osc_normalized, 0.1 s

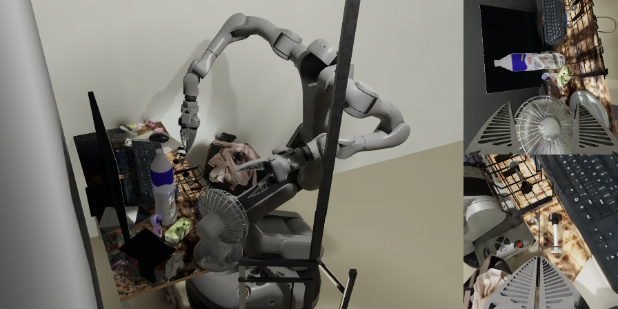R 470 -348 37, 19 25 -95, 89 -45 5, 2. L 398 213 227, 94 -9 -34, -33 11 -94, 119. Camera 881 1421 1241, -28 -78 -56, -94 34 0

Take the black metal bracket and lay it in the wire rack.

[0.000, 0.000, 0.050, 0.000, 0.000, 0.000, 1.00, 0.046, -0.068, -0.004, 0.017, 0.001, -0.039, -0.98]
